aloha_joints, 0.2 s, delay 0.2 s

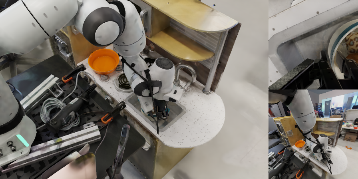R joints -7 71 -4 -96 11 167 0, 562 -122 49, -1 0 -100, 34 94 -1, 24. Camera 7 -624 1136, 40 49 -77, 78 -63 0
[-0.128, 1.243, -0.064, -1.678, 0.184, 2.919, -0.006, 0.27]

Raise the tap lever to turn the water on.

[-0.121, 1.102, -0.068, -1.802, 0.185, 2.901, -0.008, 0.27]
